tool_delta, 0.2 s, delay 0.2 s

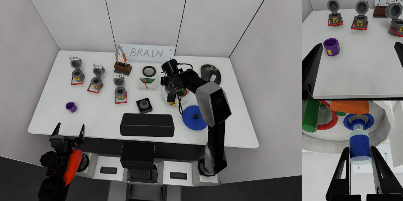R 130 771 532, 5 87 49, -100 1 10, 27. L -355 762 263, 4 2 100, 100 4 -4, 103. Camera 899, 2 88 48, 100 -2 0

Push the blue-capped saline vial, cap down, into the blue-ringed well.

R508499511499500501473
